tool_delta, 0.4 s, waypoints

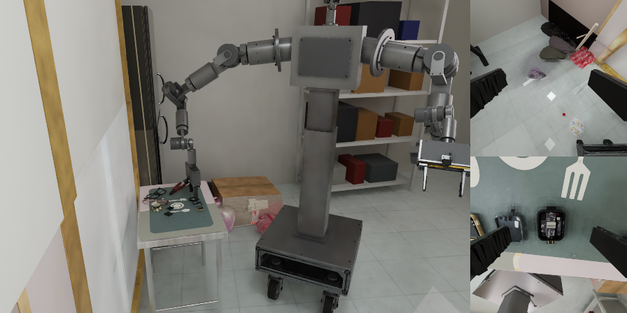R -234 885 1815, 1 100 0, -36 0 93, 94. L 669 492 1036, -30 69 -65, -90 1 43, 96. Base. Camera 930, 0 34 94, 100 0 0

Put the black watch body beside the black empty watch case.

R500500480500502500502 L500500501500500500499 B500500500
